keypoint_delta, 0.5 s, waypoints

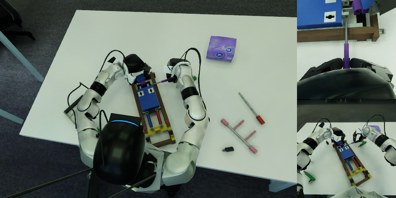R -20 846 525, -50 83 -24, -25 12 96, 11, tips -27 78 126, -27 97 121, -56 44 53. L -154 836 538, 12 98 -17, 90 -3 44, 39, tips 25 59 123, 30 110 125, 53 40 49. Camera 902, -12 88 45, 99 14 0

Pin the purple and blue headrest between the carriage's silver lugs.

R497498501501504509506501488i500500500m500500500 L504499498462502484532500519i500500500
